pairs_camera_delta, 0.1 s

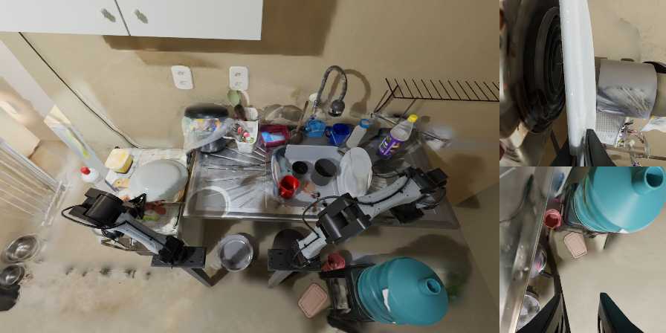R 527 180 812, 32 61 73, 24 70 -68, 25. L -485 137 1050, 29 -70 65, 2 -67 -74, 6. Camera 1098, 2 -54 -84

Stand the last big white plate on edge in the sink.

R: position x=+29 y=+4 z=-25 rotation rx=+4.8 ry=+4.0 rz=+0.2 grip=+1 | L: position x=+6 y=-8 z=-20 rotation rx=-1.1 ry=+0.9 rz=-1.2 grip=-6
